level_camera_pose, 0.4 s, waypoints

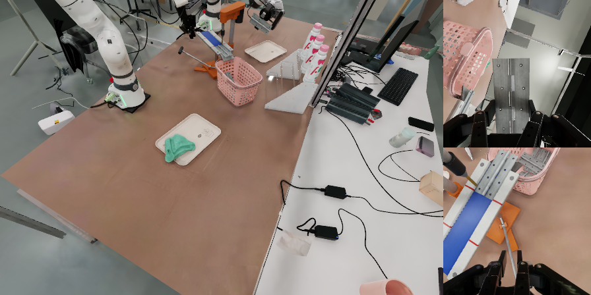R -143 600 1245, 29 96 -3, -48 12 -87, 22. L 245 519 1273, -42 0 -91, 31 -94 -15, 56. Camera 858, 4 81 58, 100 -5 0
R464650561529596497452512413022 L561630568458500409531406485056

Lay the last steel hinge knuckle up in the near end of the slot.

R497640546522590537448543426022 L561630568458500409531406485016
